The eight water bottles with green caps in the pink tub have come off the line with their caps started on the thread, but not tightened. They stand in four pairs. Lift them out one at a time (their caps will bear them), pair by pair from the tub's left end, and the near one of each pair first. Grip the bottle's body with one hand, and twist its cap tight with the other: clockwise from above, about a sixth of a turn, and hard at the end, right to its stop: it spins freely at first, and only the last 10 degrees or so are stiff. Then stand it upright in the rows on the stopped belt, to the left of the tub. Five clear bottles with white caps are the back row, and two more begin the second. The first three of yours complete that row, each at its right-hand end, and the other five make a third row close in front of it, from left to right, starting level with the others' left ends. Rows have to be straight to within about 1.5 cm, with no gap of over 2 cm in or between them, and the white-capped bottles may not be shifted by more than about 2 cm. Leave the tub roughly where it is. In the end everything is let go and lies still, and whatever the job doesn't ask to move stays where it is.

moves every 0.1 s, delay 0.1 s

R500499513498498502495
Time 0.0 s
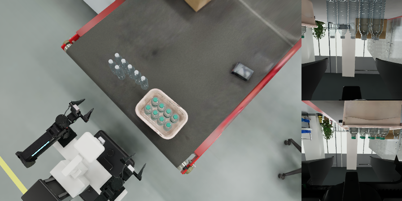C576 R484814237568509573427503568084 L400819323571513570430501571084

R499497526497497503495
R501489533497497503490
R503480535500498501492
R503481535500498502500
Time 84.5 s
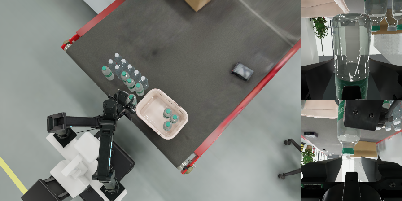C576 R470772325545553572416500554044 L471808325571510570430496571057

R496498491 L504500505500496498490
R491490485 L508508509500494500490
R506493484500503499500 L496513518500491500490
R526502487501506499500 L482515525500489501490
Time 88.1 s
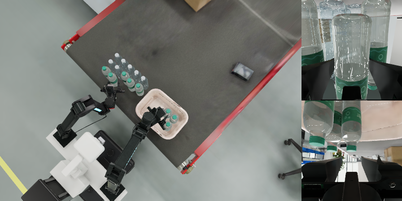C576 R523813307569553550441501580044 L432846373504506600400499504057

L496507500
L496507500
L496507500
L497506499
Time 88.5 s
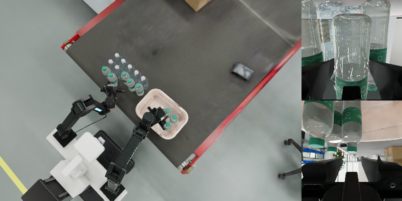C576 R523813308569552550441501581044 L431847373503506600400499504057

L498504499
L499503499
L499502500
hold
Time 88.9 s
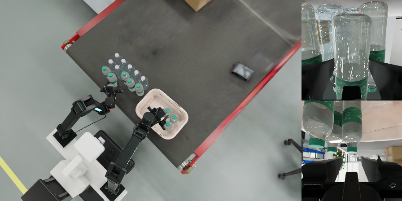C576 R523813308569552550441501581044 L431847373503506600400498503057

hold
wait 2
R506505506 L503503505500500498490
R513510511 L506506510501500497490
R513513511 L506509509501500497490
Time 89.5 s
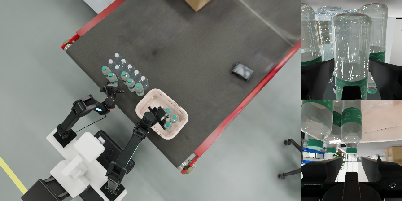C576 R524815309569553549441502581044 L431849374503506600400498503057

R511511509 L504510506
R507507508 L502506503
R504505506 L502503501
R503502504 L502500500502501497490
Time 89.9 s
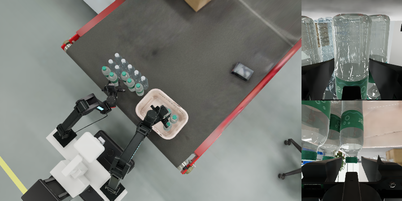C576 R528821311569553549441502581044 L432853376502507600400498502057

R502500503 L502500500
R501499502501499500460 L503499500501501499514
R501498502501499500460 L502499500500501500511
R501498501501499500470 L502499500500501500509
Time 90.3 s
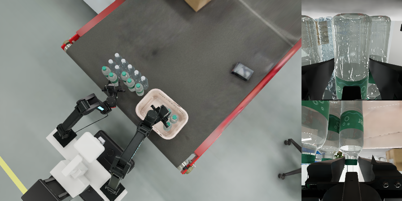C576 R528822312570553549441502581031 L432853376502505600400501502058

R500498502501499501474 L501505499
R500498502501499501474 L501506499498501502500
R500498501501499500474 L501506499498501502500
R499490501 L501495497
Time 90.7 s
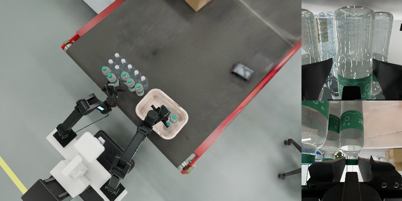C576 R528822312569553550441502581027 L432852377502504600400502502068

R498481501 L500484495
R488465503500496500490 L500465491
R480450506501493499490 L499453487
R474435510504489497490 L500445484
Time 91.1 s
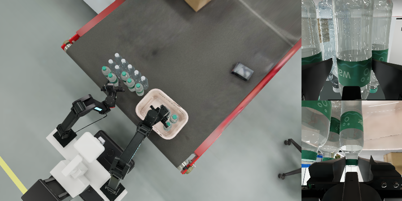C576 R525820311565558549438504578027 L432843374503505600400501503068

R472427513507487496490 L499445483500501501500
R472428511507488496490 L506456477499508502500
R471432510505488497490 L512468472499515502500
R473441508504489497490 L516483473499517503500
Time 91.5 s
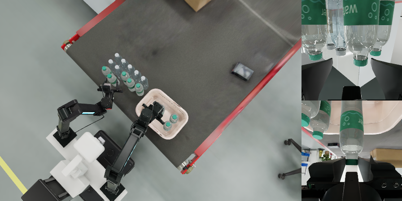C576 R514800314556557560426502567027 L433823366510504599401503510068

R476447507504490497490 L516490478500516502500
R480449505505491497490 L514493481500514502500
R478451507505489497490 L515491478500516501506
R475451509505486497490 L517490476500517501506
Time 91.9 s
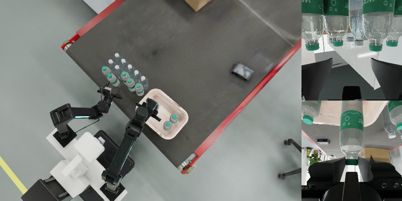C576 R506788316548558566418502558027 L438819359528505596404501528068

R479458508506488497490 L514492481500514501500
R480467509506486498490 L515492479500515501500
R479474511505483498490 L517490475500518501500
R477477513505480498490 L521488470501521501500
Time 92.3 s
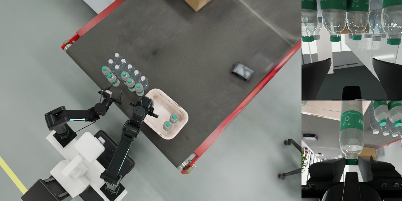C576 R498779318536558573410501544027 L444816351547506588412501547073

R477479514506479498490 L521488470501521501500
R478482514506479498490 L520488469500522501506
R479483513506479498490 L520488469500522501506
R478483513506478498490 L520488469501522501505
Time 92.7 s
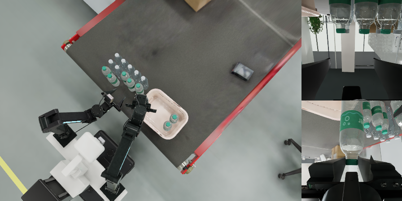C576 R489778322514559580402499518027 L453811338572507570430501572077

R477483513506478498490 L520489469501522501500
R474483509506479498490 L521488472501520500500
R474483506506481498490 L521488476501517500500
R477483504506484498490 L517490481501514500500
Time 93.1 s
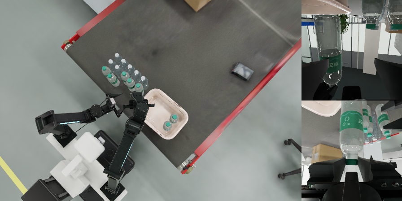C576 R482779326494559580400498494027 L461807327588507548452500588081

R478482502506487499490 L516493490501509500500
R480483499506490499490 L515495498501504500500
R483482498506492499490 L513496502
R485482498506493499490 L510497502501501500500
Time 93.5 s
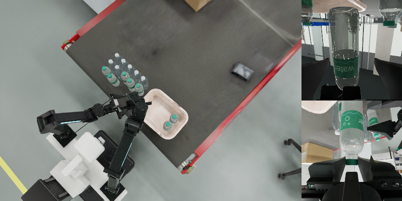C576 R476779325484559579402498482027 L467806324592508538462500592081

R486481499507494499490 L509497502
R486482499507494500490 L509497502
R486481500507494500490 L508496502500501499500
R487480500507494500490 L508496501
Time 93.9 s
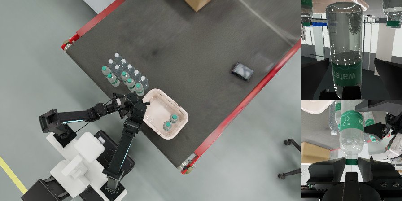C576 R473779324481560578402498478027 L470806325592508537463500593081

R488480500507495499490 L506496501
R491481500506495499490 L504497501
R493482501506496500490 L502497501
R494482501507497500490 L501497501
